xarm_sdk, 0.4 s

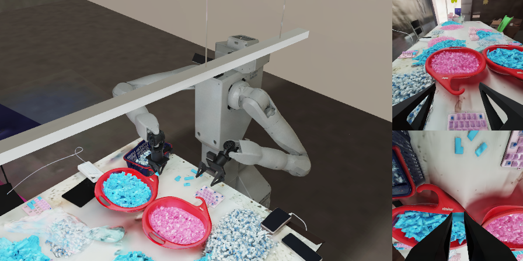R 524 14 148, 2 0 -100, -9 100 0, 23. L 442 254 188, 93 1 -36, 0 -100 -3, 89. Base. Head 0 55. Camera 1411 1083 1344, -61 -56 -56, -67 74 0
right.set_servo_cartesian([523.7, 14.3, 148.4, 179.9, 0.9, -174.8])
right.set_gripper_position(214)
left.set_servo_cartesian([442.4, 253.7, 188.0, -175.6, -68.9, -3.9])
left.set_gripper_position(838)
base.move(0.0, 0.0, 0.0)
head.move(0.0, 54.6)

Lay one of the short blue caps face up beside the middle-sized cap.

right.set_servo_cartesian([480.4, 53.2, 143.3, 179.8, 0.5, -174.7])
right.set_gripper_position(138)
left.set_servo_cartesian([442.4, 253.8, 188.0, -175.5, -68.9, -4.0])
base.move(-0.1, 0.0, 0.0)
